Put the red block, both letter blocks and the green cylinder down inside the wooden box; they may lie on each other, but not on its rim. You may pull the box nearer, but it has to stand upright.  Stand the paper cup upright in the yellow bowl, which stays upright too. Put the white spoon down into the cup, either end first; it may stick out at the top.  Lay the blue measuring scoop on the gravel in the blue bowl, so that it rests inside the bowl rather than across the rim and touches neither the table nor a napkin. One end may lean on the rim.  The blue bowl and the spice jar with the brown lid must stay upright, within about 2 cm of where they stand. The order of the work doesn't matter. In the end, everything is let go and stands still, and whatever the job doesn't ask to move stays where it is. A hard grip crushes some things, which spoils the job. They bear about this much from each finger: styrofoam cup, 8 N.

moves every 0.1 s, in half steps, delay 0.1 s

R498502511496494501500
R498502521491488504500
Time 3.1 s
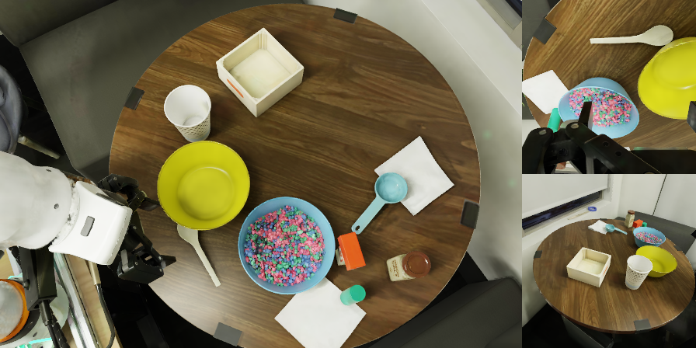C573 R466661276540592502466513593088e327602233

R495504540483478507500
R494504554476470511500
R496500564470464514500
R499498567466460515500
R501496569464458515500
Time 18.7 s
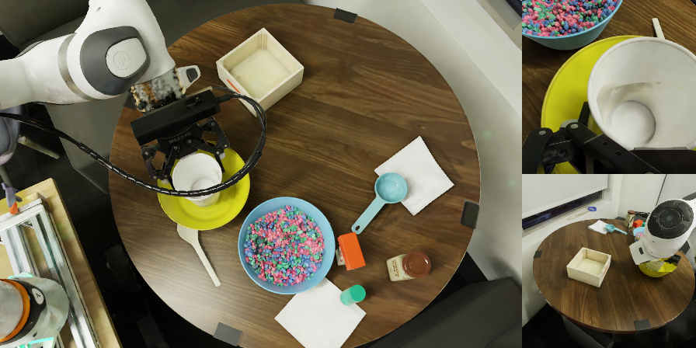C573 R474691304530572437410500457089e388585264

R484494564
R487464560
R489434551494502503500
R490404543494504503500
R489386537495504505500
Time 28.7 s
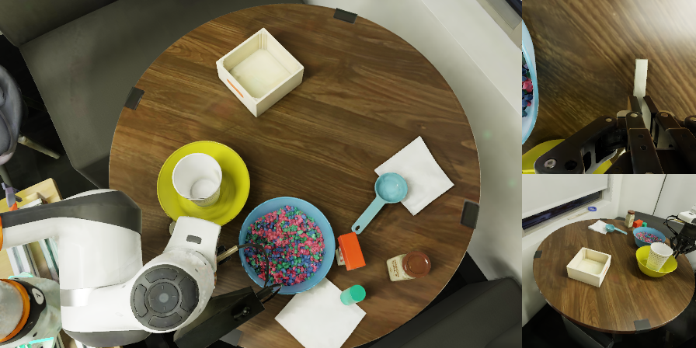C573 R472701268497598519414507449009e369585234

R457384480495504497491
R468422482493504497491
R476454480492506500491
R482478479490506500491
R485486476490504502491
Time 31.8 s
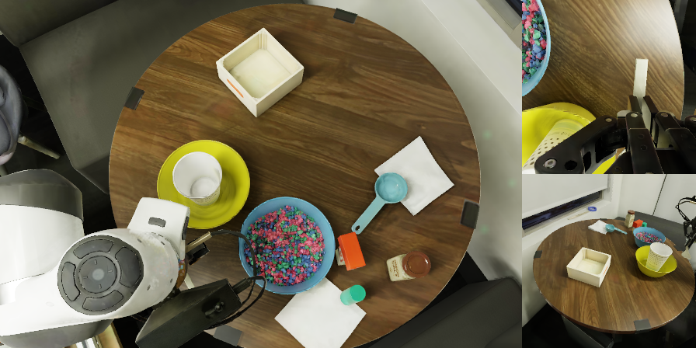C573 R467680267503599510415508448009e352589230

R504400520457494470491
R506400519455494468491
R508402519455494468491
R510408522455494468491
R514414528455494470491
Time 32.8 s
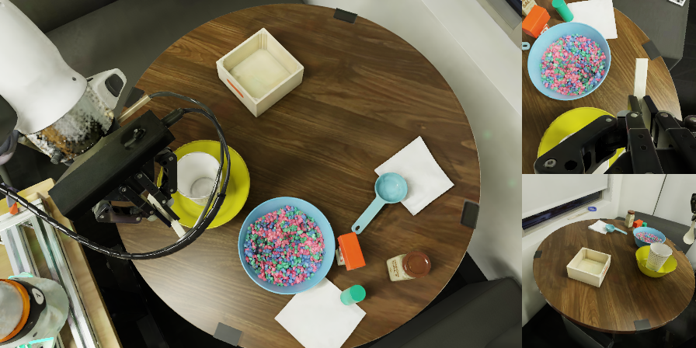C573 R470648281544580460426508434009e343591238

R539490584456494474491
R539510586459494475491
R541526588463494477491
R536552568472496481491
R530572551479498488491
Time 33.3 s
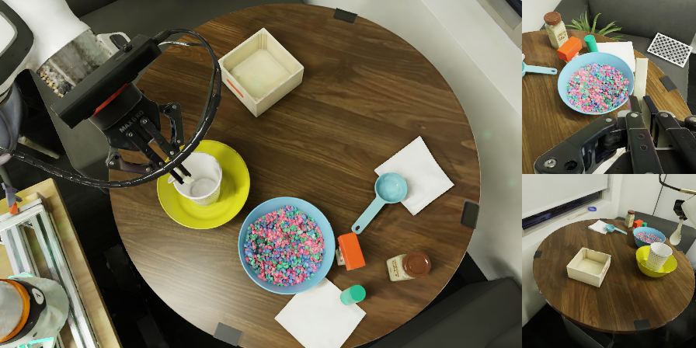C573 R475648296560557444431502428009e351587249

R522584530489500494491
R517588515493502497491
R511590506
R506592501
R504590501
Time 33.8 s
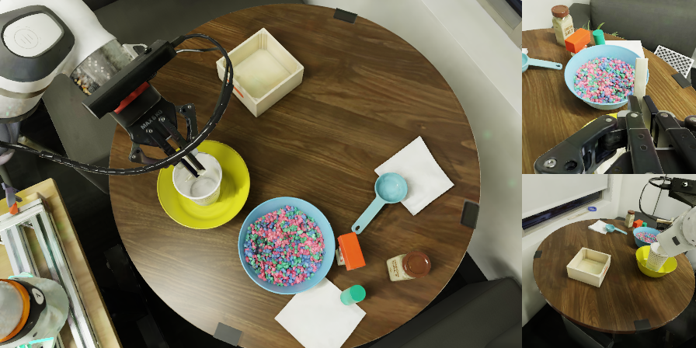C573 R477661300562550440430500428009e362584257

R504590501
R505576503
R505566505
R505546505504496501514
R505534505504496501514
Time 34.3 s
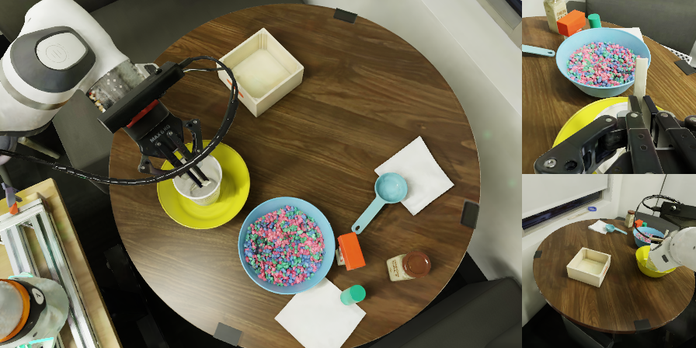C573 R477673300562549438429499429009e369584260

R496514511504496501514
R489502518504494501506
R479488527504494501500
R472476534
R459460541
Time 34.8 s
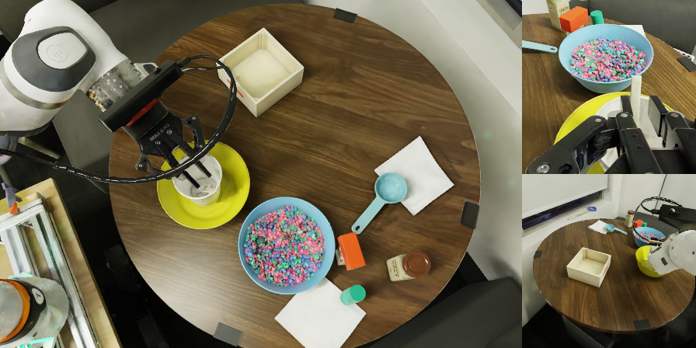C573 R477674302563549439430500428023e369584260

R449450542
R446448539
R452452536
R465470521
R478488510499502506500
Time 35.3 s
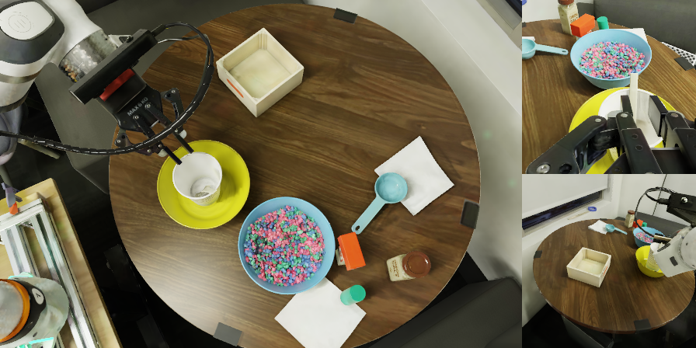C573 R470664310564549441431502427023e365584259

R486502503499502506500
R490508500499502506500
R490508500500500508500
R490508502500500508500
R490508502500500508500
R490508502500500508500
R506504499505506507525
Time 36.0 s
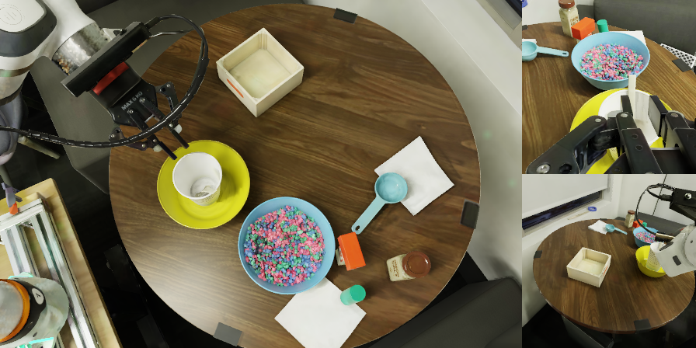C573 R469663310564548440431502427023e364584258

R522498496510512508525
R547492491518522509523
R567490487524528510514
R581492488528532509506
R586498492530534508500
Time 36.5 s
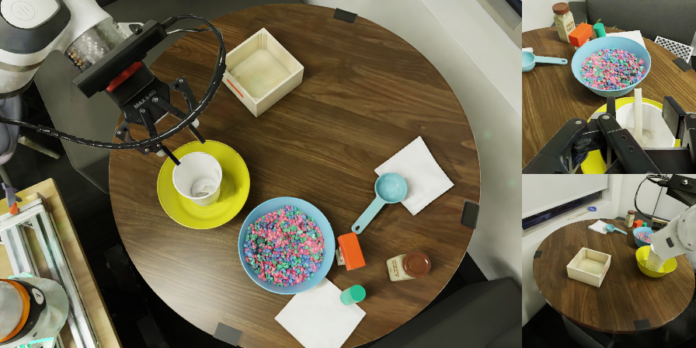C573 R476659308559552439425507434049e367584259

R587504495530536508500
R587508497530536508500
R587512499531536510500
R588514501532534510500
R588516501532534508500
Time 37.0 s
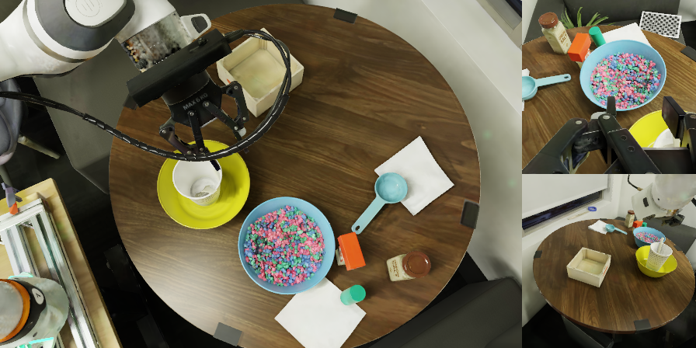C573 R494656304545565438413517454048e382584262

R590516501532534508500
R588518501532534508500
R590518503532534508500
R590518503532534508500
R592518503532534508500
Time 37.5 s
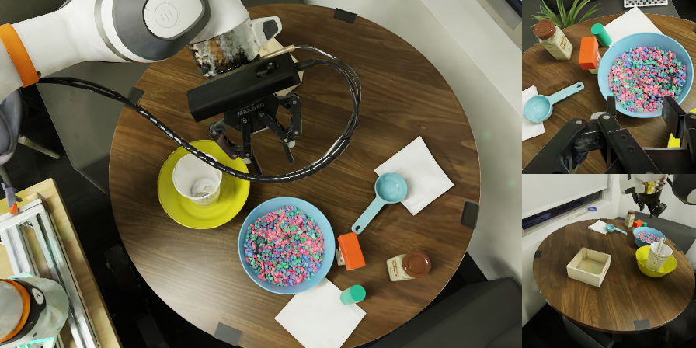C573 R509656301534575443406522474048e396586264

R593518505532534508500
R593518505532534508500
R595518506532534508500
R595518506532534508500
R597520506532536508500
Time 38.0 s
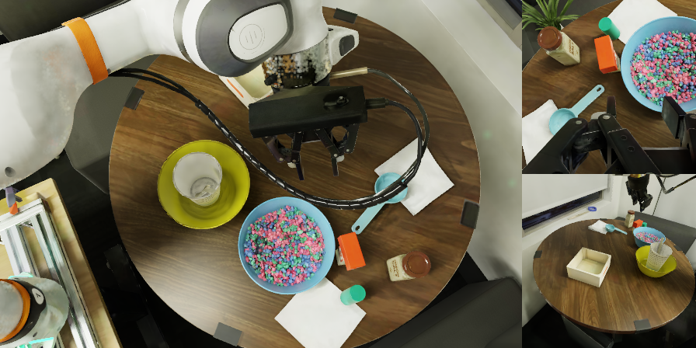C573 R526656298522584451403524497048e412592264

R597522508534536506500
R595534508536536505500
R593544508538538507500
R585558510538538507500
R582570511538540507500
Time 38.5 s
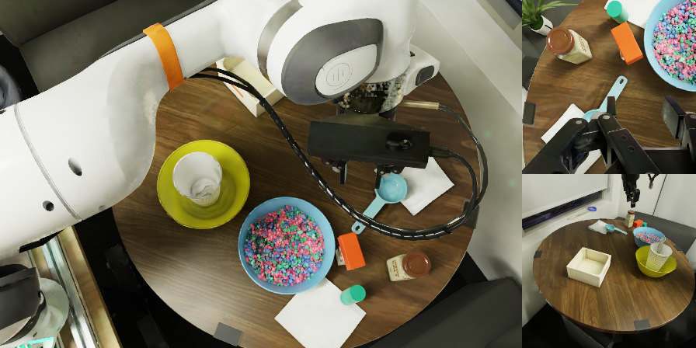C573 R542659295511592464405521523048e428603265

R568584513538538505500
R556592514536538505500
R546596516535536503500
R542590516533532500500
R532568516526522499500
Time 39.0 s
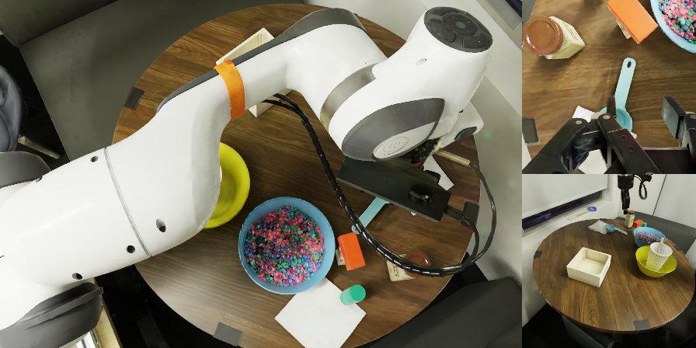C573 R551674294501598481413511548048e439614263

R525560515522520498500
R519552517520518498500
R516550517518516499500
R513548514516514499500
R511544512514512499500
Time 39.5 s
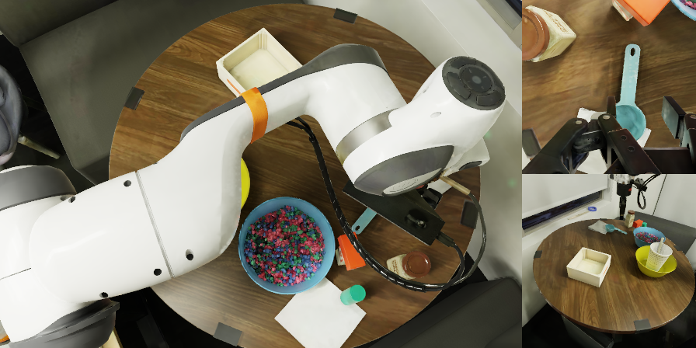C573 R555683295500600491420505559048e443617261

R508538511512510498500
R508536511512508498500
R506534511512508498500
R506534511512508500500
R506534511510508500500
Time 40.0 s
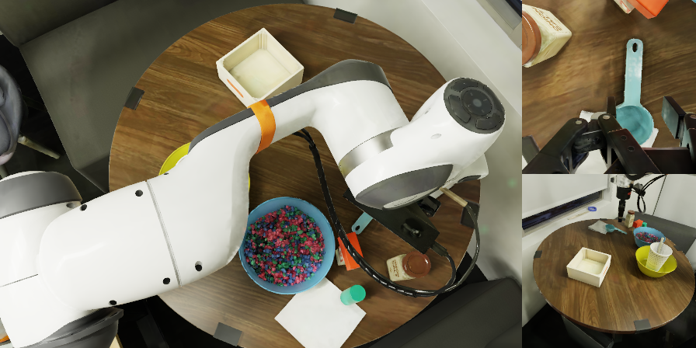C573 R557687295500600496423503564048e443618259

R504528511510506500500
R504522511508504498500
R502518512508502498500
R502516512506502499500
R500516512506502499500
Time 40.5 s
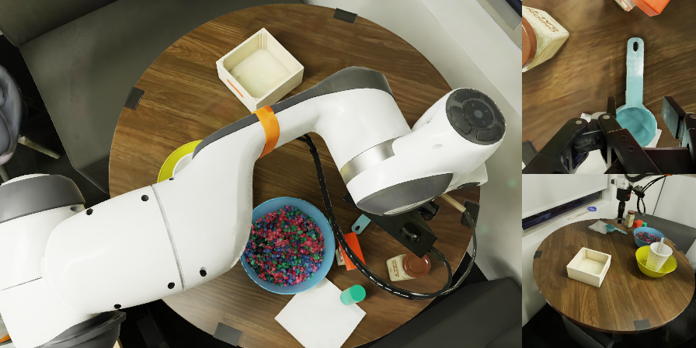C573 R557689295499600498424501565048e444619259

R500516512506502499500
R500516512506502499500
R500516512506502499500
R500516512506502499500
R500512508
R500508502
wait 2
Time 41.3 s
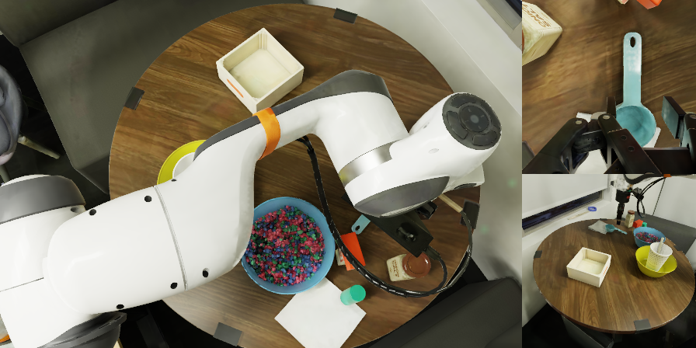C573 R558691296499600500425500566048e444619258

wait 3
R498514500
R500530500
R500548500500502500500
R500560500
R500560500
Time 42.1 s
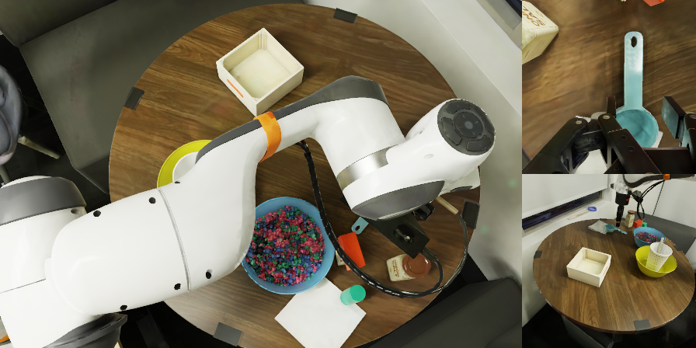C573 R558695296500600501425499566048e444619258

R502554498
R502542498
R504532497
R504518497498502498460
R504510497498500498460
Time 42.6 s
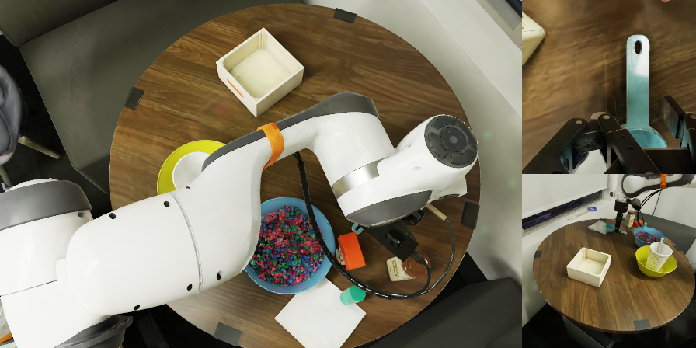C573 R557704297499600501426499567047e445620258

R504504497498500498460
R504502497498500498464
R504500497498500498473
R504500497498500500480
R504500497498500500480
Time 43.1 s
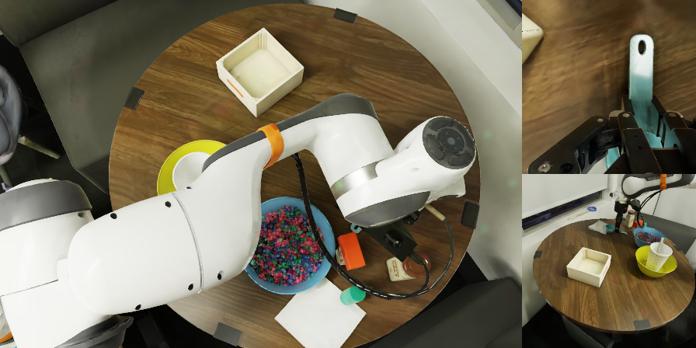C573 R557705297500600501426499567021e445620258

R504500497498500500480
R504500497
R504500497
R504500497
hold
R502478498
R502456500
R500416500
R496384501
R492384502
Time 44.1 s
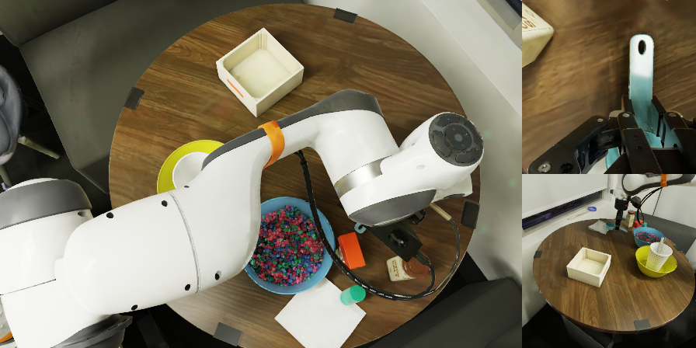C573 R559699296501600501426500568021e445620258

R491398504
R491436504
R493468503
R494490501
R494498499
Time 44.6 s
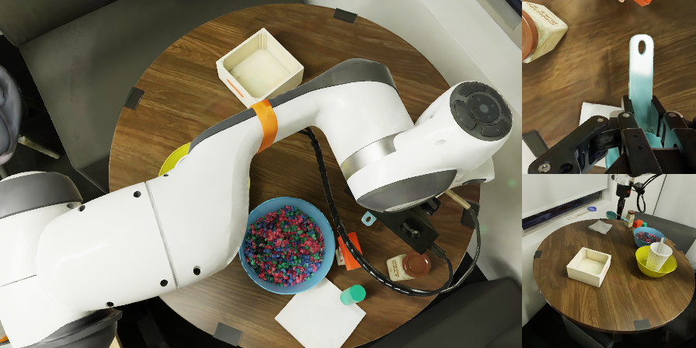C573 R558685296501600500427501568021e443618259

R494498499
R494498501
R494498501
R494498501
R494498501
R494498501
R496498503
hold
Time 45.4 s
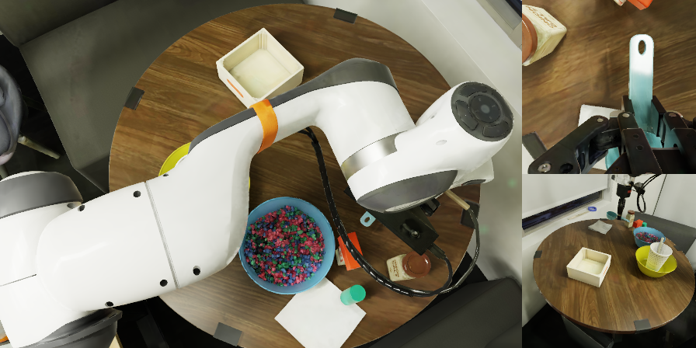C573 R558684296500600500426500568021e443618259

hold
hold
hold
hold
hold
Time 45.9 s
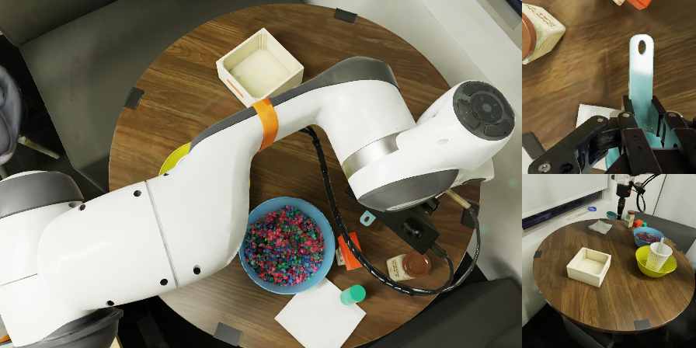C573 R558684296500600500426500567021e444618260

hold
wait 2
R482494491500506500490
R464490482500514500490
R439486471498524500490
R419482461498530498490
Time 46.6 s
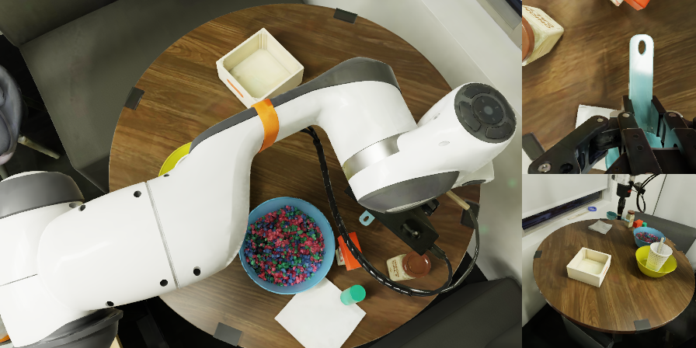C573 R557684296499600501427498569020e442617259

R404482455497534496490
R395484451497536496490
R386490449495538497490
R384496449495538497490
R384502449495538495490
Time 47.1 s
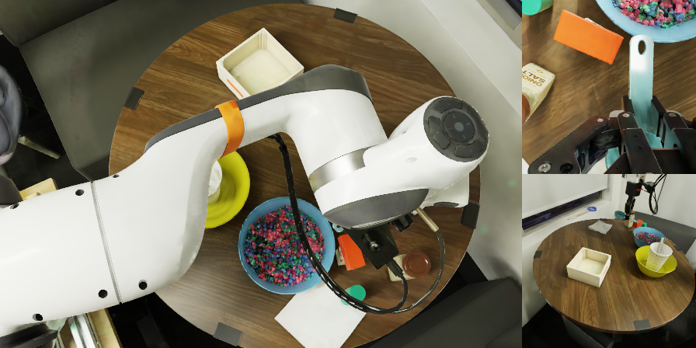C573 R543680290497600502443497582020e430603255

R385506451497538494490
R383508451497538494490
R383510451497538494490
R385514451495536495490
R387520451495536495490
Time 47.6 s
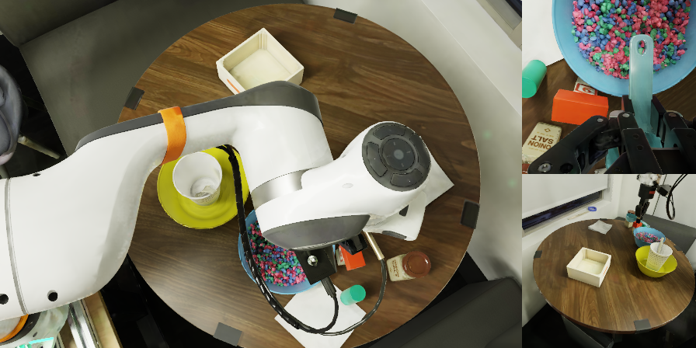C573 R529679283497600502460497591020e416593254

R396538457495534493490
R407556461497530493490
R430568473497522493490
R450574481497514494490
R467566488497510494490
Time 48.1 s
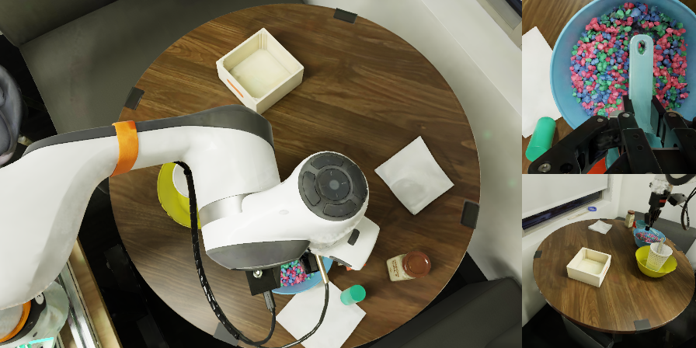C573 R516686278497600501474498597020e404587254

R476554490497506494490
R482538493497506494516
R487526494497504494516
R489502494497504494516
R489484494497504494509
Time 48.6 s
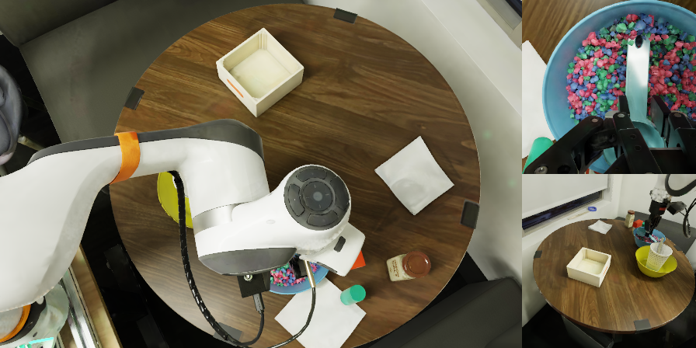C573 R514692277498600501476498597032e403587254

R489454494497504494500
R489428494497504494500
R483422495
R481428496
R479456496
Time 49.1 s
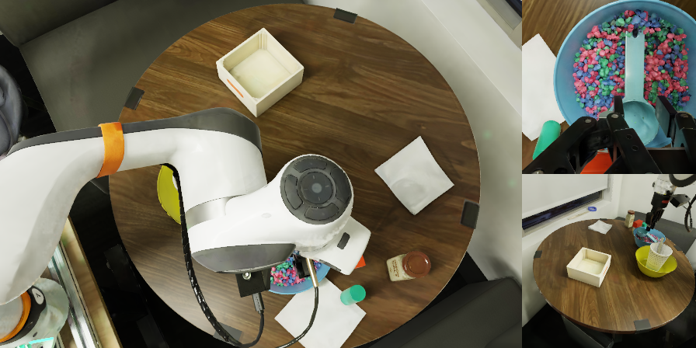C573 R515682277500600501477499597036e400586254

R481480496
R483500495
R483506495
R483508495
R483508497
R483508497
R483508497
R483508497
R483508497
R485506497
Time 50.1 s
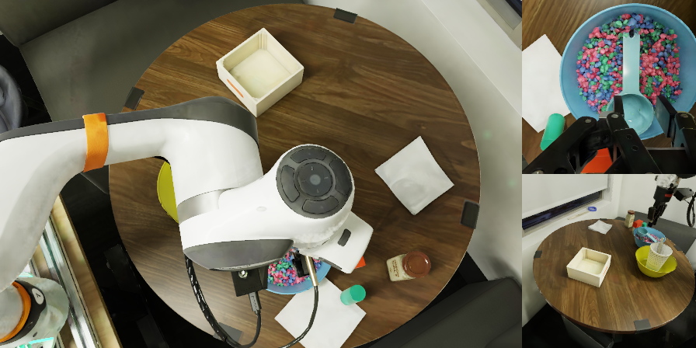C573 R514678277501600501477499597036e398586254

R487506498
R489504498
R489502498
R489502498
R491502498
R491502498
R491500498
R491500498
R491500498
R491500498
R491500498
R491500498
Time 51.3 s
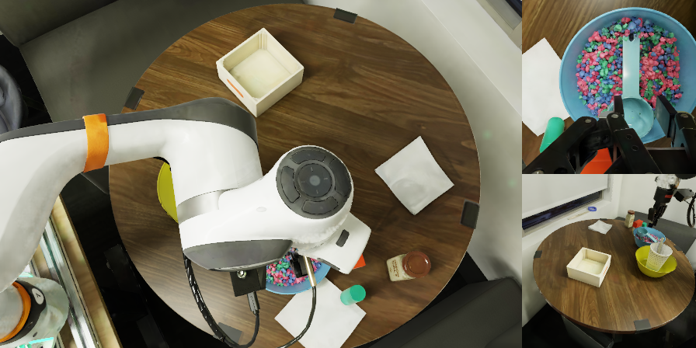C573 R513678277500600501477499597036e398586254

R493500497
R497500496
hold
hold
R504502499
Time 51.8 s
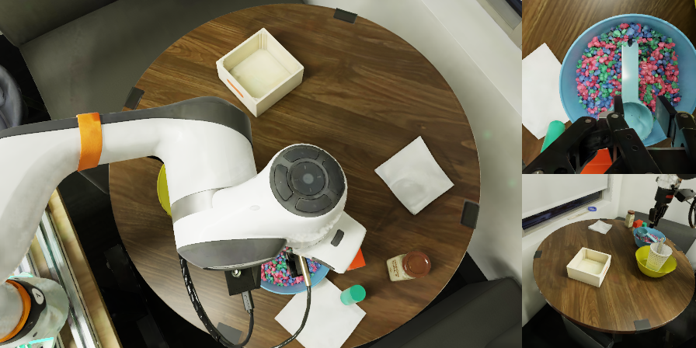C573 R512678276500600500478500598036e397585254

R504502499
R504502499
R510498498500492500522
R516494499500482500522
R524488497500468500520
R534482496500454500511
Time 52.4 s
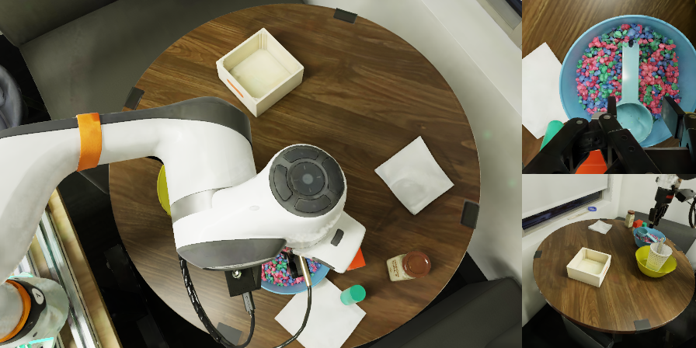C573 R512678276500600500475500597052e397585254

R542478494500446500500
R548478495500442500500
R554482494500440502500
R556486493498438502500
R557490491498438502500
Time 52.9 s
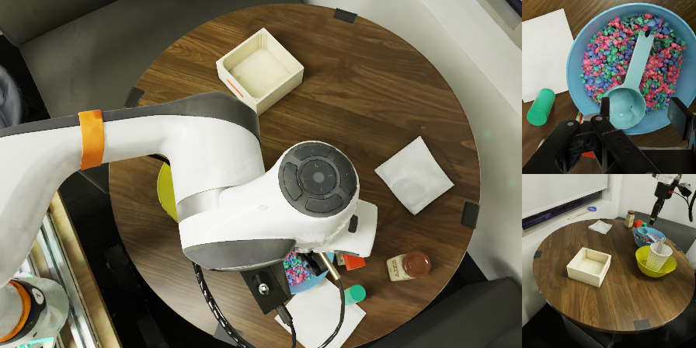C573 R516674276501600501443500582059e399586254

R559492491498438502500
R561494490498438502500
R561496490496438503500
R564500492496438503500
R564504492498438502500
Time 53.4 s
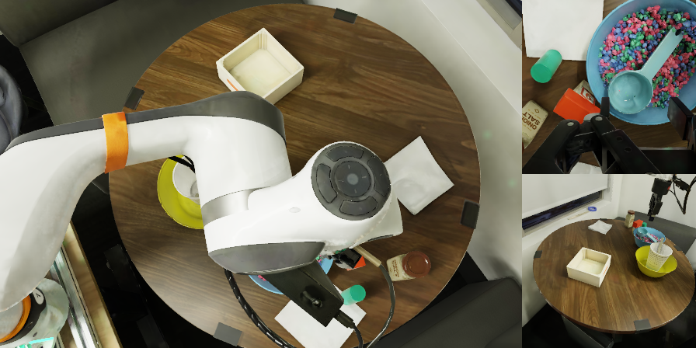C573 R522672275501600501420500559059e404588253

R564508494498438502500
R562510492498438502500
R562514492498438502500
R560516493498438502500
R560516493498440502500
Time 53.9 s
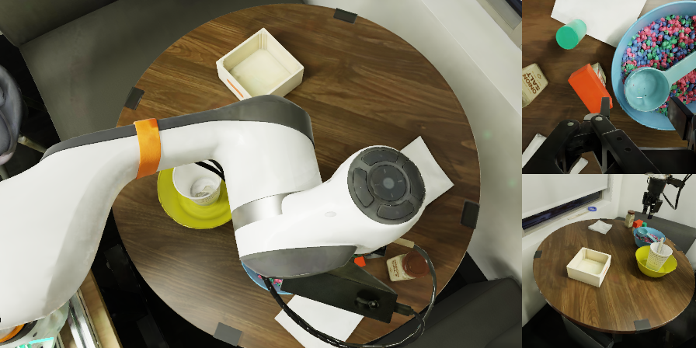C573 R529673274501600501404501527059e411590252

R556518493498444502500
R550514494498456502500
R544514496498462502500
R542512494498464500500
R540512494498464500500
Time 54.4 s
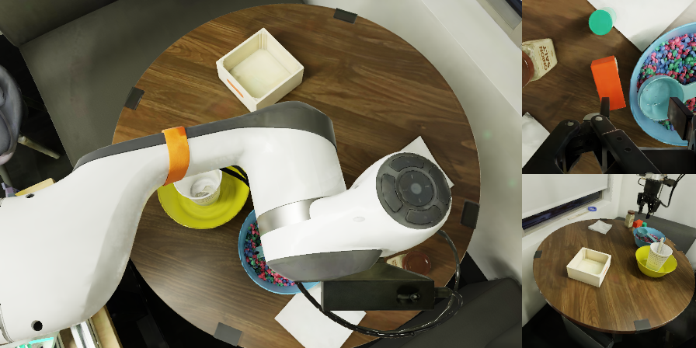C573 R535675274500600501400500499059e417593251

R538512495498468500500
R536514495498470502500
R536514495498472502500
R532512496498478502500
R527510495498486502500
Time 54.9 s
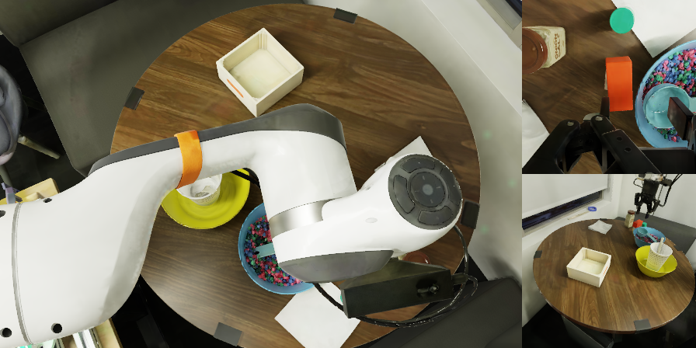C573 R538676273500600501402501482059e420595251

R524508495498490500500
R522506496498492500500
R520506496498494500500
R520506496498494500500
R520506496
R519506494
R519506494
R519506494
R520506496
R520506496
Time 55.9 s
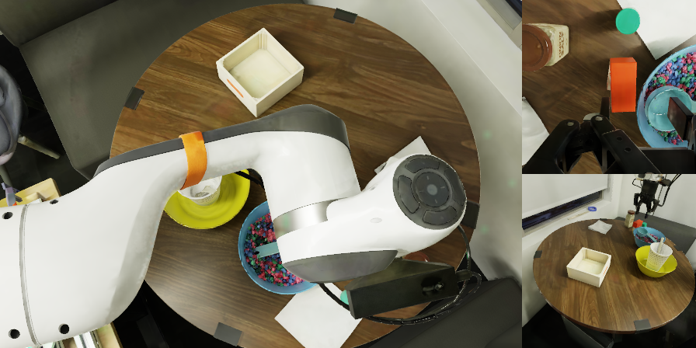C573 R538676273500600500402500480059e421596251

R518506497
R516506497
R514506497
R512506500
R508504500
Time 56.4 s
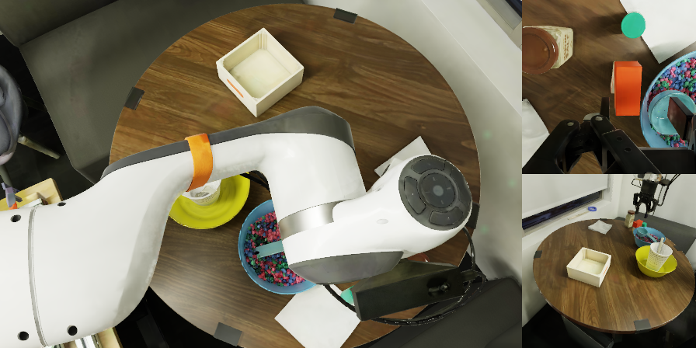C573 R540677273500600500402500478059e422596250

R504502501
hold
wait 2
R500520502
R500540502
R500556502
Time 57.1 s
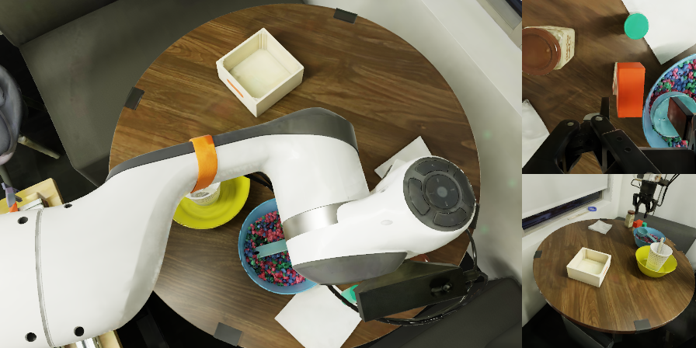C573 R541678273500600500403500478059e423597250

R502566502
R502558502
R502548502
R502530502501500494460
R502516502501500494460
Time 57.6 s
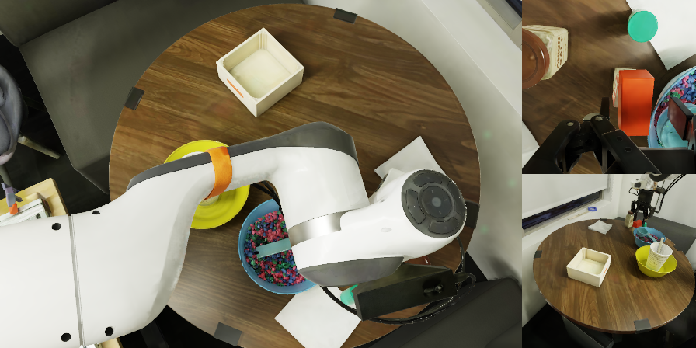C573 R541687273497600500403497477057e426599250

R500508500501500494460
R500506500499500494460
R500506500499502494463
R500506500499502494472
R500506500499502494472
